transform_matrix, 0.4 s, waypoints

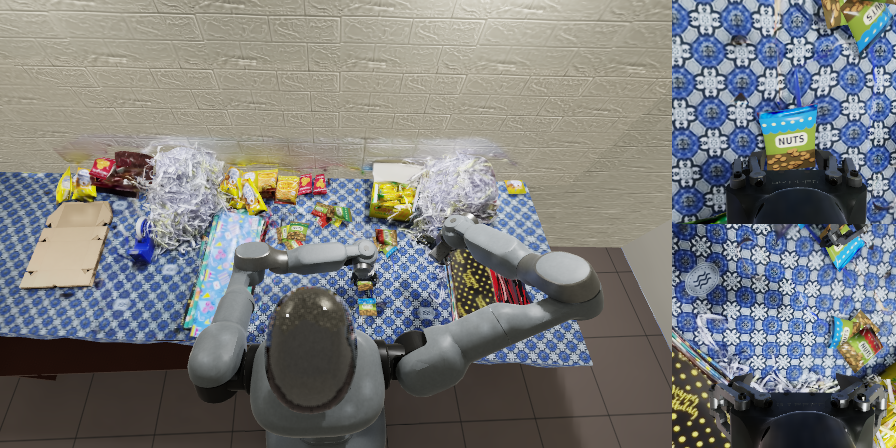R 420 -404 159, 21 6 -98, 70 69 19, 102. L 353 -176 16, -1 -11 -99, -9 -99 11, 62. Camera -90 -27 1339, 48 -3 -88, -4 -100 1
right matrix: -0.682 0.701 0.207 0.420 0.724 0.687 0.063 -0.404 -0.098 0.193 -0.976 0.159; gripper: 0.102
left matrix: 0.996 -0.094 -0.009 0.353 -0.094 -0.989 -0.114 -0.176 0.001 0.114 -0.993 0.016; gripper: 0.062

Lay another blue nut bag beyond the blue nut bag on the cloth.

right matrix: -0.682 0.702 0.206 0.420 0.725 0.685 0.063 -0.404 -0.097 0.193 -0.976 0.159
left matrix: 0.996 -0.088 -0.003 0.356 -0.088 -0.990 -0.113 -0.176 0.007 0.112 -0.994 0.015; gripper: 0.074
